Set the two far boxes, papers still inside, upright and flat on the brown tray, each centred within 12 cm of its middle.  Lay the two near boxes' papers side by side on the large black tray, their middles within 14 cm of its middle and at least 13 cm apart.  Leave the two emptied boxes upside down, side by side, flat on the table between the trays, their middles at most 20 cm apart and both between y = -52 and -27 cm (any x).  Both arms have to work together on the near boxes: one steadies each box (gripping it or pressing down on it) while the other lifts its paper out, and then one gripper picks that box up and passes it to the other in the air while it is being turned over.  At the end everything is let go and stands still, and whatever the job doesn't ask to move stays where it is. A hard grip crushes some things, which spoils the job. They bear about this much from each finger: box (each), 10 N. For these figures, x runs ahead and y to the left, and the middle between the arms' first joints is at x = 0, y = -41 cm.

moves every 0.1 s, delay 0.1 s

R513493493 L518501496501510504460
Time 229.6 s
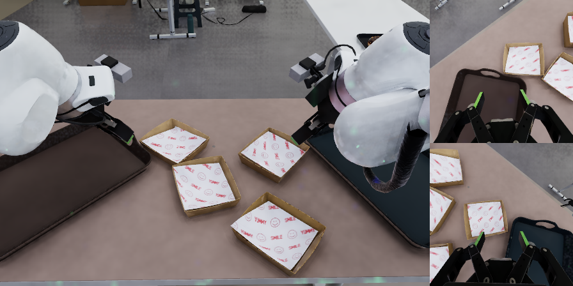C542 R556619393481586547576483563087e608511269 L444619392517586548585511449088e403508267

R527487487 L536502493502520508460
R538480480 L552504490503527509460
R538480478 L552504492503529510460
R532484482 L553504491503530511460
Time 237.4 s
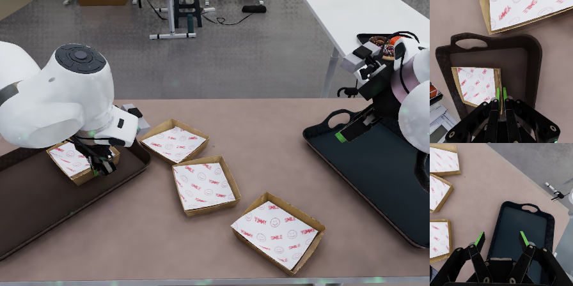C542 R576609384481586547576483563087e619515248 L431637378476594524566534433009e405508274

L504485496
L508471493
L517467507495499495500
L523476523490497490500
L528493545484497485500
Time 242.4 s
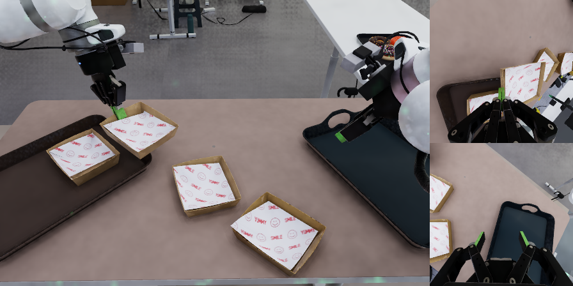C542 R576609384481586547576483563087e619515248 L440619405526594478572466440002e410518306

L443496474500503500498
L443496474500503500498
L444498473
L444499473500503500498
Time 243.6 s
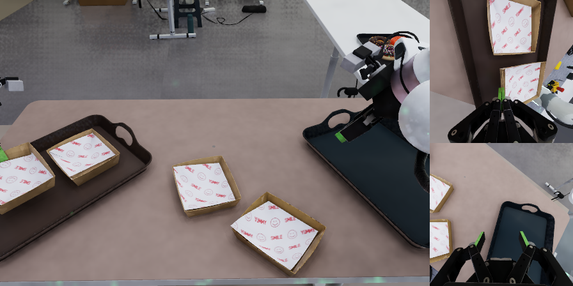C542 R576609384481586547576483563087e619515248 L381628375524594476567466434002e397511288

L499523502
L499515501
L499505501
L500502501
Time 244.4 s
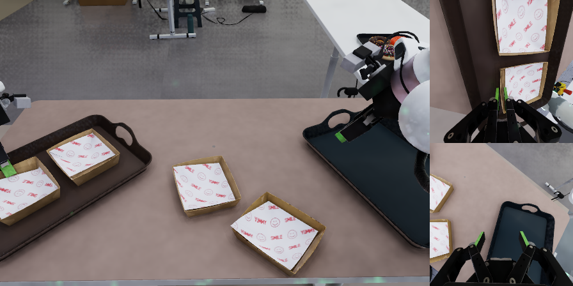C542 R576609384481586547576483563087e619515248 L381637376524594476566466433012e397512293

hold
hold
hold
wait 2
R481503496499493496460 L498484504
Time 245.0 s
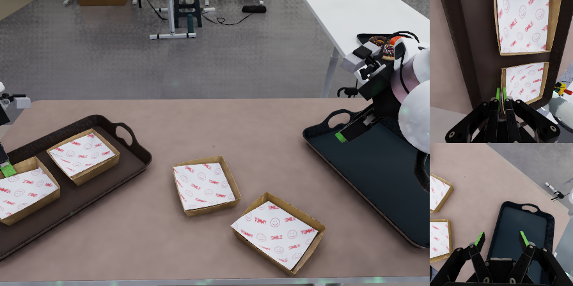C542 R576609384481586547576483563087e619515249 L380637376524594476566466433010e397512293

R461506491499485493460 L495468508
R442509487498480490460 L516466509502502496500
R441510486498478489460 L539477506503503493500
R439511486497478488460 L562494505504503492500
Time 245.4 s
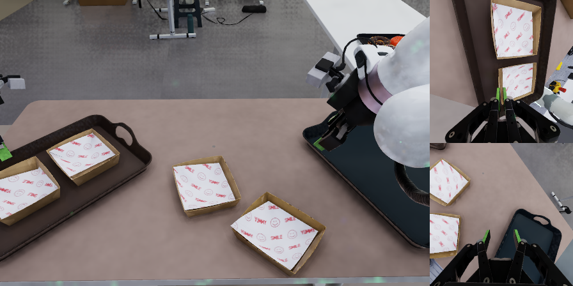C542 R555613378481590540552475582053e616513255 L387626380529593478562464431010e398511290

R438510487497477489462 L565498506505503492500
R438510487498477488472 L567498504506503491500
R439509487498477488483 L566499504506503490500
R439510486498478488493 L566499504506504490500
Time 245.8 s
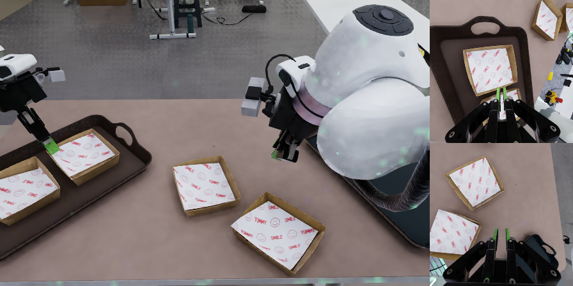C542 R532617371484593532520471594019e610511266 L412625383538591482555462425010e400510287

R439509487497478489500 L565499505506504490500
R441512488498478489500 L565499505506503491500
R444515488498479489500 L566499505505503491500
R463518493499487492500 L567500505505503491500
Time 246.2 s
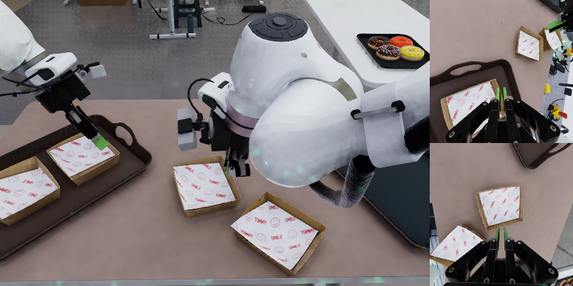C542 R507622364490596525483474595015e598511278 L440624385550586487545462419010e404510287

R480519497499494496500 L566499507506503490500
R496510501 L565499507506504490500
R499502500 L565499506505504490500
R500498500 L564501506505503491500
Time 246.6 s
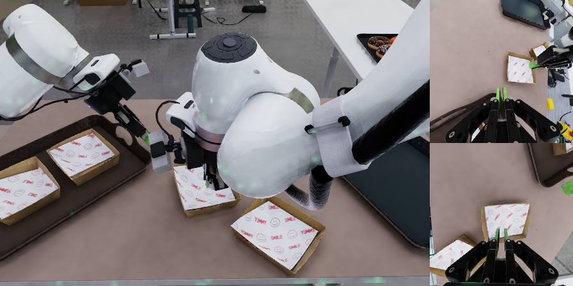C542 R499629363493597523473476593015e591513286 L472623388562578491533463413010e410512292

L561503505505503491500
L542510500504502494500
L525515499502501497500
L507510499
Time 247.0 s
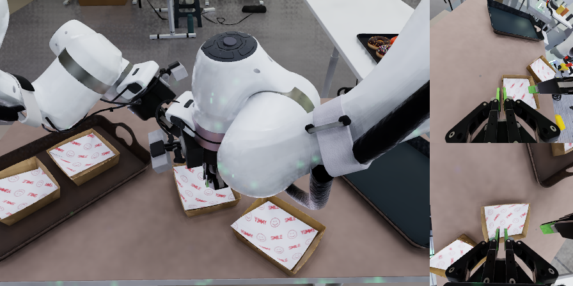C542 R499628363493597523473476593015e591513286 L490626389569572492527465410010e415515297

L502501500
L499498500
hold
hold
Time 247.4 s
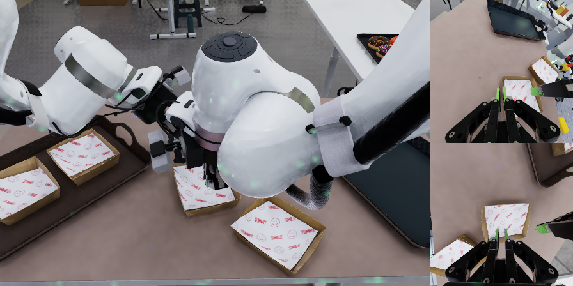C542 R499628362493597523473476593015e591513286 L492627389569572492526465410010e416515299

hold
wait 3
R501508500 L502507497
R502516499 L503515493
R501522500 L503519493
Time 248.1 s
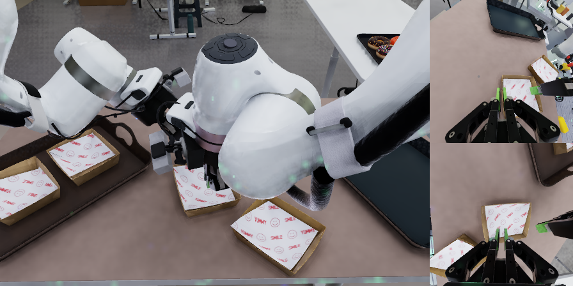C542 R500630362494597523473476593015e591514286 L492629388569572492527465410010e416515299

R500522501 L502517495
R500516501 L502513498
R500513501 L502513499
R499510501 L502509500
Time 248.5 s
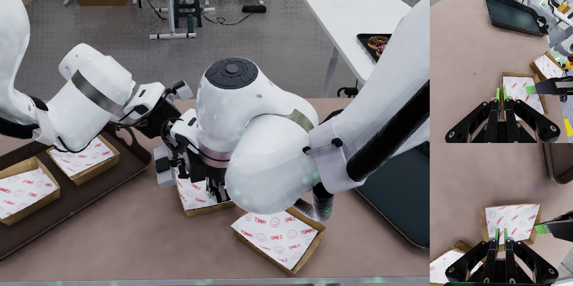C542 R500638362493597523473476593015e589515290 L492635386569572492527465410010e417516300

R499509501 L501503501
R499508501 L501499500501501499492
R499507501 L501500499501501499492
R499505501 L501500498500500499494
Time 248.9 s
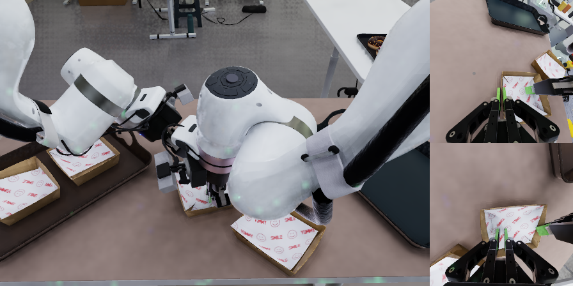C542 R500641362493597523473476593015e588515291 L493637385569572492526466410002e418517301

R499504501
R498504504
R498504507
R497504510
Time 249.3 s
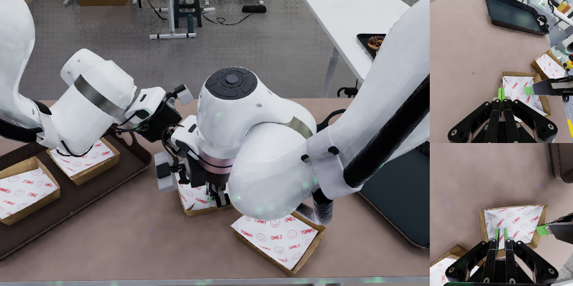C542 R500641363493597524473475593015e587515292 L493637385569572493526466410002e418517301

R498505510
R499492506
R500479502
R502475491
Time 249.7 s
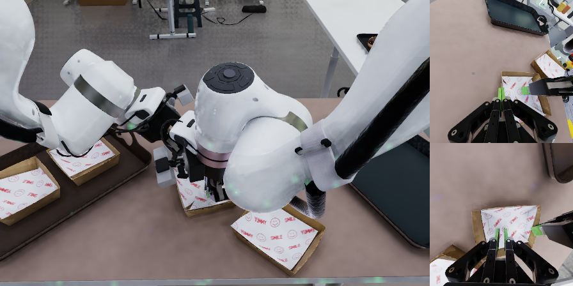C542 R499638366493597524473475593016e588515291 L493637385569572492526466410002e418517301

R504481480
R506494475
R506496477
R503497487
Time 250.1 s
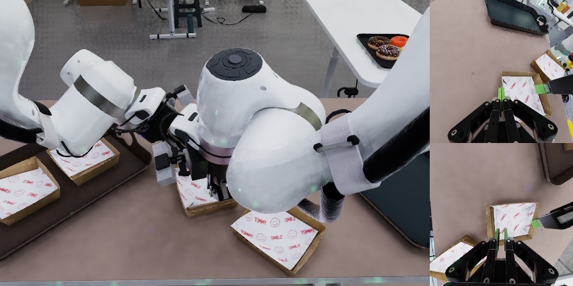C542 R501632358494597523473476593016e592513285 L493637385569572492526466410002e418517301

R500499495
R499502501
R498501501
R498500500
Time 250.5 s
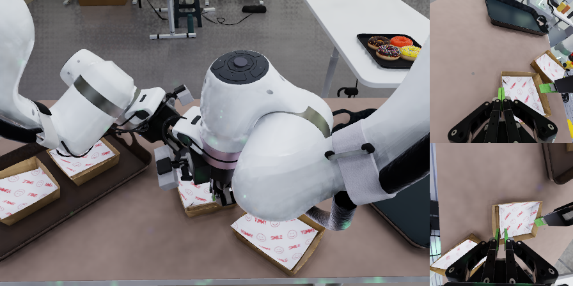C542 R502632356493597524473475593016e593512282 L493637385569572493526466410002e418517301

hold
hold
hold
hold
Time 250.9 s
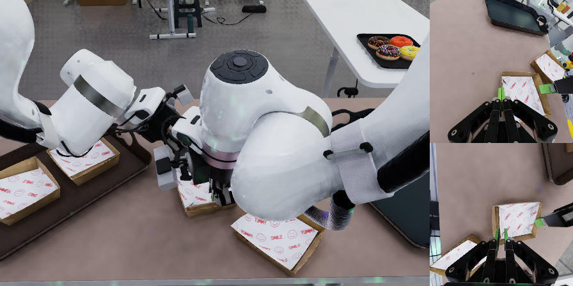C542 R502632356493597523473476593016e593513283 L493637385569572493526466410002e418517301

hold
R500506500
R501511499
R500514501
R500512503
R500512503
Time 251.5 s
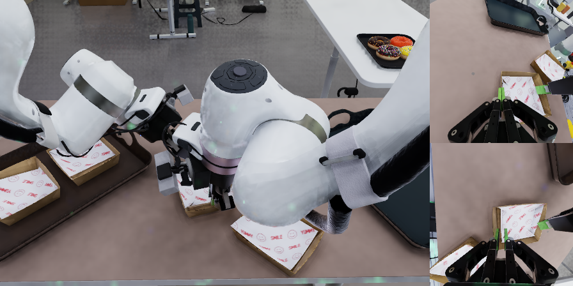C542 R502636356493597523473476593015e592513285 L493637385569572492526466410002e418517301

R500514503
R501509501
R501504500
R501500498500500499484
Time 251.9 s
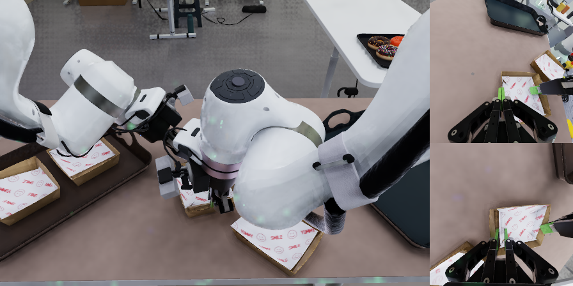C542 R501639357493597523473476593015e590514288 L493637385569572492526465410002e418517301

R501500498500500499484
R501500499500500500487
hold
R501486498
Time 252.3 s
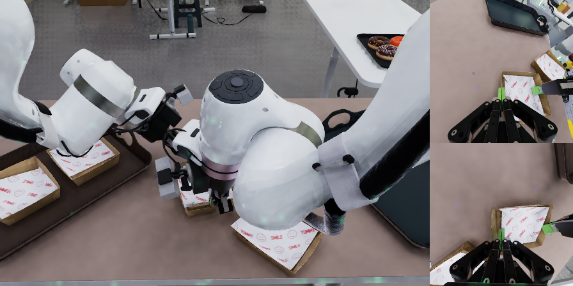C542 R501639357493597523472476593002e590514287 L493637385569572493526466410002e418517301

R502472495
R503462493
R504463493
R508463492
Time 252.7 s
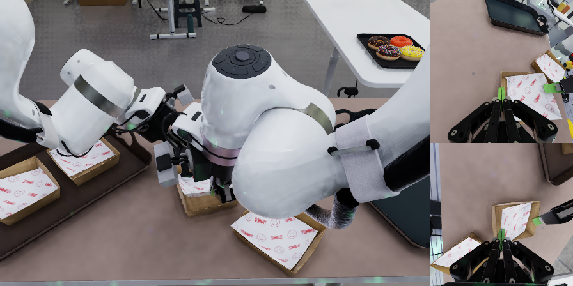C542 R502628356493597524473475593003e595512280 L493637385569572493526466410002e418517301

R512458491
R516454489
R516456489
R513465492
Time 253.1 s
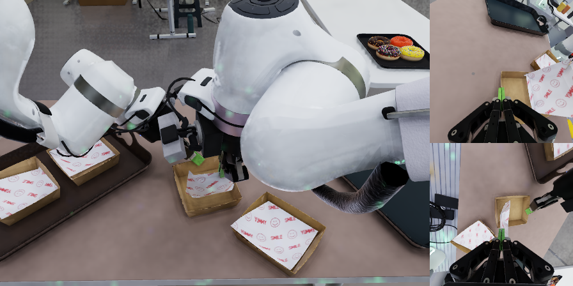C542 R507610352493597524473475593002e604511269 L493637385569572493526466410002e418517301

R510471493
R504486496
R501497498
R499503500
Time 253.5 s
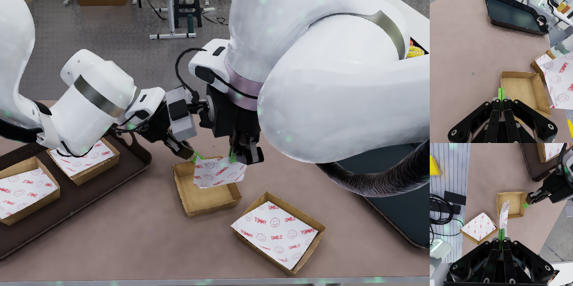C542 R511600350493597523473476593002e610511263 L493637385569572493526466410002e418517301

hold
hold
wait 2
R517498509500507500497
R535496518500514500497
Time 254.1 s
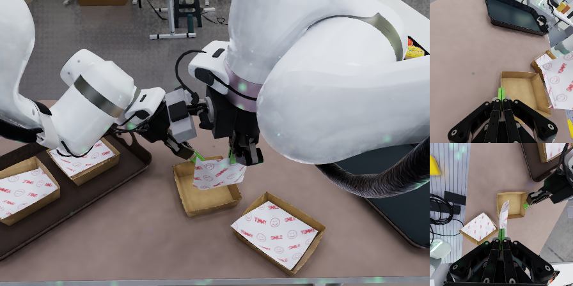C542 R512600351493597523474476594002e610511263 L493637385569572493526466410002e418517301

R555494528500520500497
R559493529500523500497
R560495530499524499497
R559495530499524499497
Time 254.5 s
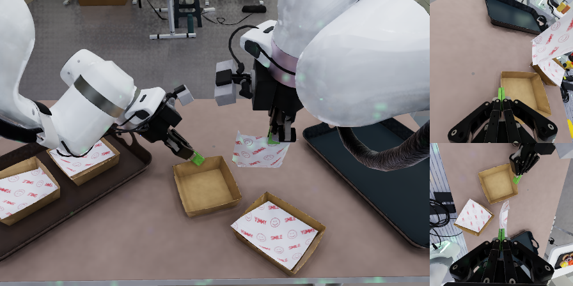C542 R536598364501597523509477597002e613512259 L493637385569572493526466410002e418517301

R559496530500523500497
R559497530500523500497
R559499529499524499497
R559500530499524499497
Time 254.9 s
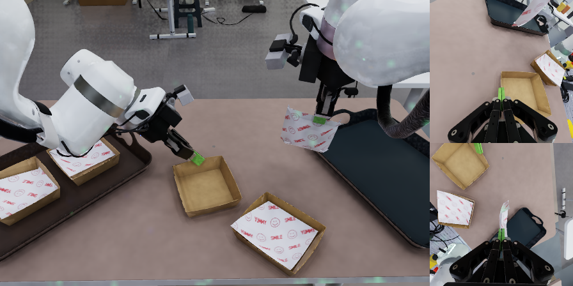C542 R558597376507598520539479590002e612512259 L493637385569572493526466410002e418517301

R558502532499524499497
R559505531499524499497
R558507531499523499497
R557508531500523500497
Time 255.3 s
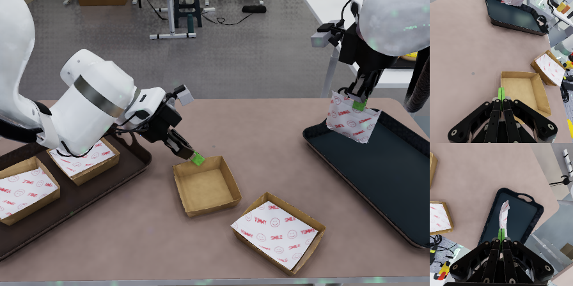C542 R582598389513598515568480570002e609511266 L493637385569572493526466410002e418517301

R557511530500523500497
R555513530499523499497
R532526520499517499497
R511537511499510499497
